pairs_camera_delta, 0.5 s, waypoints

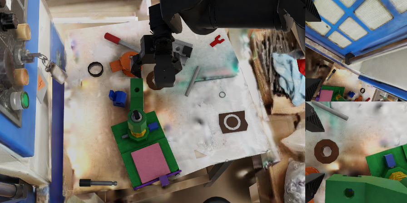R 10 -80 1086, 0 36 93, -100 6 -3, 84. L -209 256 449, -32 -10 94, 81 -55 21, 108. Camera 1039, 0 -37 -93

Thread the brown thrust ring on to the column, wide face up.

R: position x=+2 y=+16 z=+46 rotation rx=-0.7 ry=-0.1 rz=-0.3 grip=-9
